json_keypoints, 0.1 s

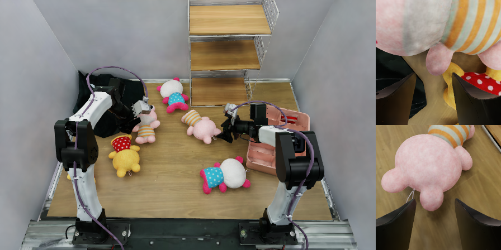R 410 -162 65, 36 83 -41, 92 -40 0, 54. L 439 255 57, 10 -29 -95, -94 -35 1, 50. Camera -97 -38 907, 54 2 -84, 0 -100 -2
{"right": {"points": [366.3, -262.6, 114.3, 376.0, -147.7, 64.5, 444.0, -177.2, 64.8]}, "left": {"points": [427.1, 290.0, 170.9, 405.7, 242.9, 57.0, 471.8, 267.3, 56.4]}}

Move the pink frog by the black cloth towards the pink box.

{"right": {"points": [364.9, -251.3, 101.1, 376.8, -137.1, 50.1, 444.3, -168.3, 50.1]}, "left": {"points": [429.6, 277.9, 150.0, 410.3, 227.5, 37.3, 476.4, 250.0, 37.5]}}
